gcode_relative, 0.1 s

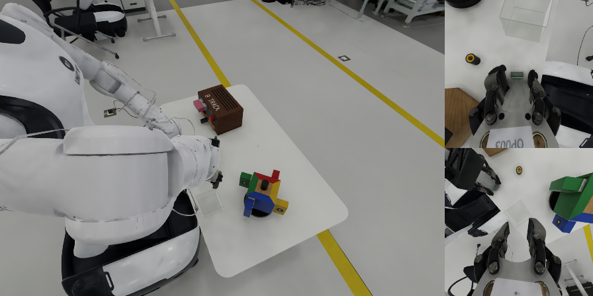R 390 -182 188, 18 25 -95, 82 -57 0, 38. L 361 -56 21, 21 -77 -61, -97 -26 0, 41. Camera 281 -559 865, 24 57 -78, 92 -39 0

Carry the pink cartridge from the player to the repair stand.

T1 G91 G1 X0.0 Y0.0 Z0.0 A0.0 B0.0 C0.0 S37.9
T2 G91 G1 X0.0 Y0.0 Z0.0 A0.0 B0.0 C0.0 S41.8
